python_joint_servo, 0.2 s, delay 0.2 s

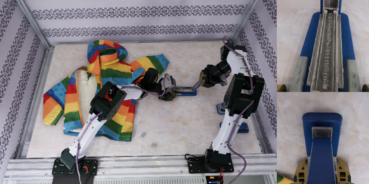R joints -13 119 100 -77 -27 76, 386 -311 97, 0 46 -89, -100 -1 0, 25. L joints -39 146 97 19 42 21, 389 -185 11, 4 -93 -38, -100 -5 1, 59. Camera -150 8 953, 49 1 -87, -2 -100 -1
right.servo_j([-0.228, 2.081, 1.754, -1.342, -0.478, 1.319])
right.gripper.move(0.025)
left.servo_j([-0.687, 2.547, 1.691, 0.338, 0.732, 0.367])
left.gripper.move(0.059)

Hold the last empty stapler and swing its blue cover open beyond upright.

right.servo_j([-0.297, 2.130, 1.704, -1.254, -0.364, 1.276])
right.gripper.move(0.021)
left.servo_j([-0.686, 2.546, 1.691, 0.315, 0.741, 0.382])
left.gripper.move(0.045)
